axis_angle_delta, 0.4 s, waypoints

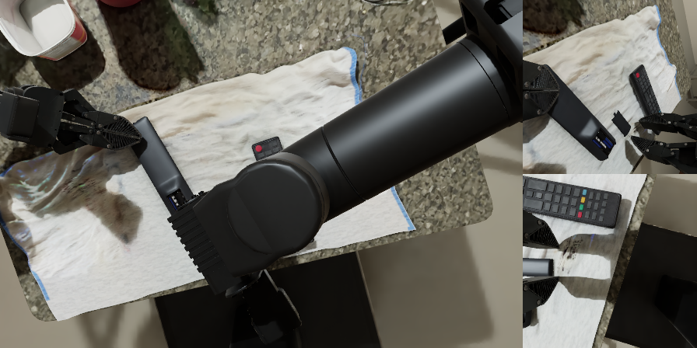R 166 -32 37, -6 -2 -100, -31 95 0, 34. L 327 88 29, -35 -69 -63, -89 46 -2, 2. Camera 254 -94 717, -4 1 -100, -23 -97 0

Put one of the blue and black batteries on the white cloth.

right position: 2.5 3.9 2.2; rotation: -0.38 -0.02 -0.93 16.2; gripper: 4.4
left position: -0.4 0.6 -0.9; rotation: 0.96 0.26 0.05 1.6; gripper: 0.2
